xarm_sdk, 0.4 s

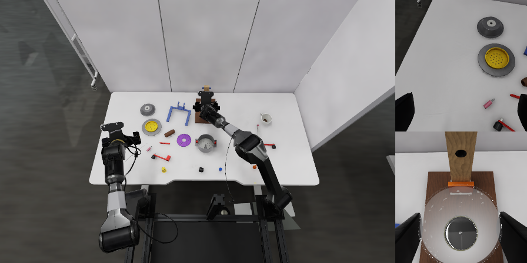R 521 6 108, 71 1 -71, -1 -100 -2, 73. L 239 372 249, 65 19 -74, 26 -96 -2, 99. Camera -151 46 1043, 47 0 -88, 2 -100 1
right.set_servo_cartesian([521.3, 5.8, 108.4, -178.2, -45.1, -2.2])
right.set_gripper_position(620)
left.set_servo_cartesian([238.6, 371.9, 248.8, -178.3, -42.5, 14.1])
left.set_gripper_position(850)

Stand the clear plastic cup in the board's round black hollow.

right.set_servo_cartesian([521.8, 6.0, 105.6, -177.8, -45.5, -2.5])
right.set_gripper_position(607)
left.set_servo_cartesian([238.5, 372.2, 248.7, -178.3, -42.4, 14.2])
